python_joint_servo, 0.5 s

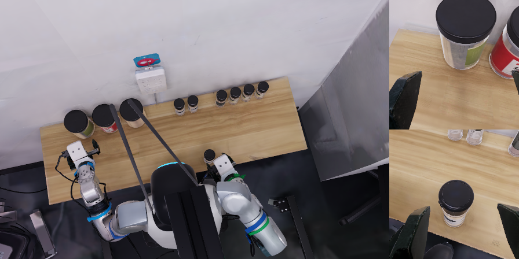R joints 45 -32 12 -47 12 18 -2, 136 -138 137, 76 27 -59, 34 -94 1, 58. L joints -3 27 30 -25 -31 62 3, 281 308 154, 81 16 -57, 19 -98 0, 79. Camera -51 -25 1507, 22 -5 -97, -21 -98 0
right.servo_j([0.788, -0.564, 0.215, -0.823, 0.215, 0.316, -0.029])
right.gripper.move(0.058)
left.servo_j([-0.055, 0.471, 0.517, -0.445, -0.547, 1.076, 0.050])
left.gripper.move(0.079)

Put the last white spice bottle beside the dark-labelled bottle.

right.servo_j([0.819, -0.561, 0.230, -0.826, 0.209, 0.318, -0.037])
left.gripper.move(0.080)
